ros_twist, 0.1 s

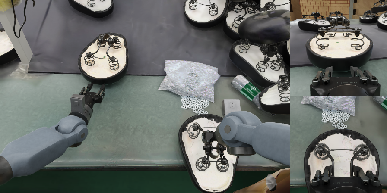R 542 -217 102, 34 3 -94, 9 -100 0, 51. L 780 248 38, 93 -5 -36, -6 -100 0, 46. Camera 137 -25 944, 55 6 -83, 11 -99 0

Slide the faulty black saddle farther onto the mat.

right_twist: {linear: {x: 0.020, y: 0.013, z: 0.020}, angular: {x: 0.02, y: -0.05, z: -0.02}}
right_gripper: {position: 0.078}
left_twist: {linear: {x: 0.103, y: -0.001, z: 0.006}, angular: {x: 0.00, y: 0.00, z: 0.00}}
left_gripper: {position: 0.045}
